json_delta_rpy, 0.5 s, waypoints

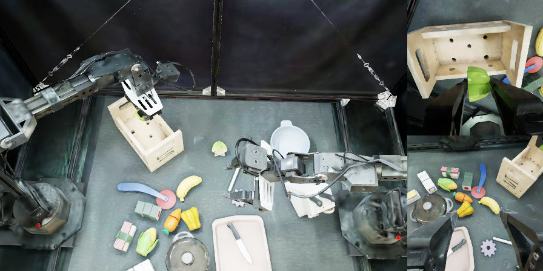R 32 -34 250, 5 81 -58, 100 -7 -1, 58. L 251 196 177, -1 -2 -100, -79 -61 2, 25. Camera -238 18 1021, 45 1 -89, 3 -100 0

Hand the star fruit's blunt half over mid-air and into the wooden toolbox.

{"right": {"position": {"x": 0.0, "y": 0.1, "z": 0.1}, "rotation": {"roll": 0.0, "pitch": -0.1, "yaw": 0.0}, "grip": 1.00}, "left": {"position": {"x": 9.0, "y": 6.2, "z": -73.2}, "rotation": {"roll": 0.7, "pitch": -0.1, "yaw": 0.3}, "grip": 0.00}}
